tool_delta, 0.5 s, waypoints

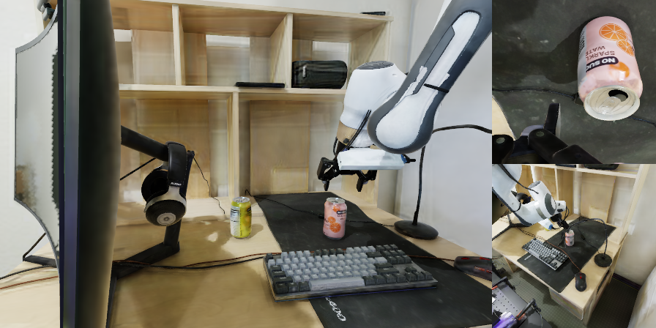R 277 183 672, 4 89 45, -100 0 9, 88. Camera 351, 0 16 99, 100 0 0

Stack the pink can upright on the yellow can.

R497501593500500500501
